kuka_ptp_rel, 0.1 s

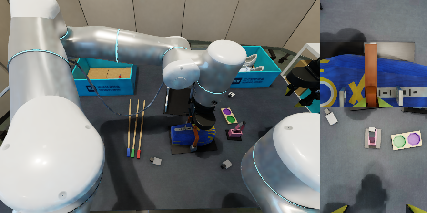R joints -93 126 15 119 -81 -12 -4, 507 -503 293, 0 0 -100, 100 -2 0, 61. L joints 110 27 -11 118 88 9 -7, 492 -135 153, 0 1 -100, -7 100 1, 10. Camera 141 35 736, 61 -2 -79, -3 -100 0

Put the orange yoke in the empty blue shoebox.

R: GRIP(61.8)
L: PTP_REL {A1 -0.87, A2 0.58, A3 -2.72, A4 0.30, A5 -1.60, A6 -3.58, A7 0.17}
L: GRIP(0.0)
